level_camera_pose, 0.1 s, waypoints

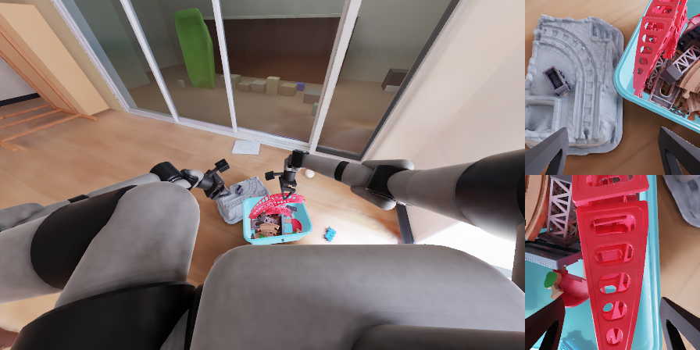R 103 587 442, -15 95 -28, -1 28 96, 67. L -163 492 398, 51 79 33, 54 0 -84, 65. Base. Camera 772, 0 72 70, 100 1 0
R526647360485595472499528596067 L459623349551579533554500416065 B500500500

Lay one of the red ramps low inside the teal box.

R526648360485595472499528596068 L459623350551579534554501416066
